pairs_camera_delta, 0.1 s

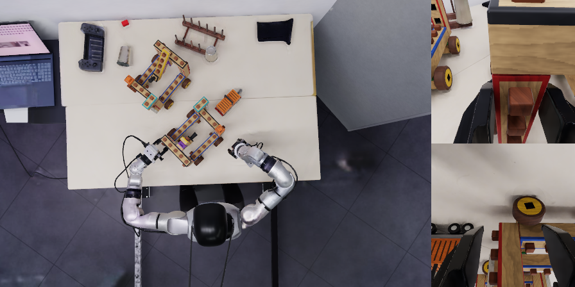R 81 9 1395, -26 -20 95, -69 73 -3, 52. L -210 -12 1368, 69 -67 27, 70 71 -5, 31. Camera 1505, 0 -5 -100

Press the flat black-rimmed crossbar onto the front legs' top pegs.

R: position x=+0 y=+0 z=+0 grip=+1 | L: position x=+22 y=-26 z=+0 rotation rx=+0.1 ry=-0.6 rz=-1.2 grip=-31
